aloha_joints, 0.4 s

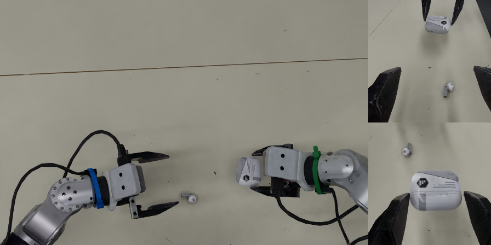R joints -55 -93 71 -21 52 3 41, 234 -120 91, 13 71 -69, 99 -13 6, 53. L joints -17 64 -28 -27 -44 9 -42, 220 40 115, 17 -92 -34, -99 -16 -7, 74. Camera 81 17 940, 28 -1 -96, -4 -100 0
[-0.295, 1.115, -0.483, -0.467, -0.773, 0.156, -0.729, 0.92, -0.957, -1.623, 1.244, -0.369, 0.914, 0.049, 0.714, 0.66]

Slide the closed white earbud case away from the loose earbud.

[-0.291, 1.116, -0.483, -0.467, -0.779, 0.155, -0.729, 0.92, -0.752, -1.661, 1.315, -0.092, 0.987, -0.315, 0.754, 0.16]
